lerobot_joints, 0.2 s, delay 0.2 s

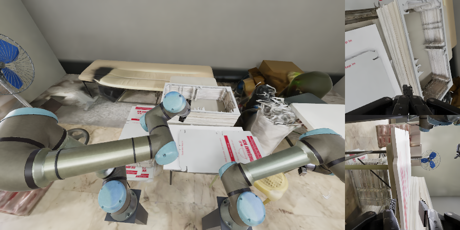R joints 13 -35 75 -49 -61 -82, 356 -668 41, 27 96 -13, 9 11 99, 38. L joints 22 -108 116 -129 -62 53, 414 -19 377, 61 -24 -75, 69 -29 66, 0. Camera -124 37 912, 69 4 -72, 7 -100 2
{"right_j1.pos": 13.5, "right_j2.pos": -35.4, "right_j3.pos": 74.9, "right_j4.pos": -48.8, "right_j5.pos": -61.3, "right_j6.pos": -81.6, "right_grip.pos": 44, "left_j1.pos": 21.9, "left_j2.pos": -108.4, "left_j3.pos": 116.2, "left_j4.pos": -129.1, "left_j5.pos": -61.8, "left_j6.pos": 53.0, "left_grip.pos": 0}

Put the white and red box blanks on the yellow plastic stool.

{"right_j1.pos": 8.8, "right_j2.pos": -29.8, "right_j3.pos": 73.4, "right_j4.pos": -44.4, "right_j5.pos": -66.2, "right_j6.pos": -89.0, "right_grip.pos": 44, "left_j1.pos": 21.9, "left_j2.pos": -108.4, "left_j3.pos": 116.2, "left_j4.pos": -129.1, "left_j5.pos": -61.8, "left_j6.pos": 53.0, "left_grip.pos": 0}
